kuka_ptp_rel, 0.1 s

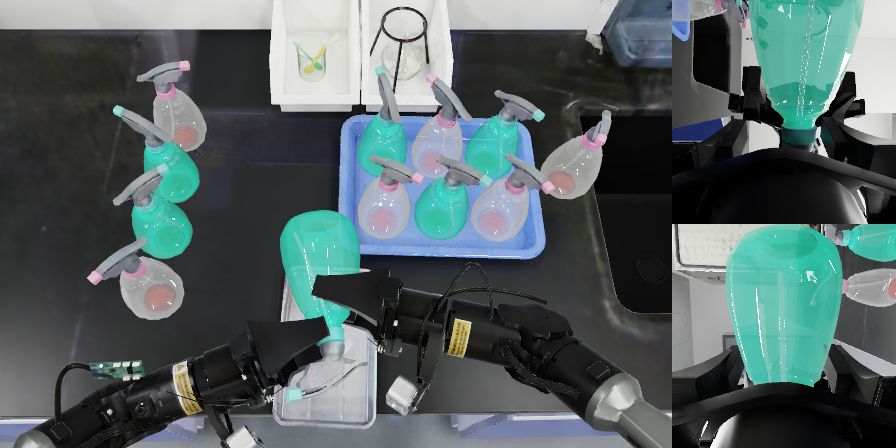R joints 34 71 -33 -62 -50 -44, 193 9 289, 25 97 -8, 2 -9 -100, 67. L joints -41 64 -15 36 -55 62, 151 17 274, 33 -94 7, 2 8 100, 65. Camera 5 5 860, 44 -1 -90, 0 -100 1

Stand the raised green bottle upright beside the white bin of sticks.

R: GRIP(26.2)
L: PTP_REL {A1 -0.64, A2 0.33, A3 -0.31, A4 -0.84, A5 0.37, A6 0.51}
L: GRIP(63.7)
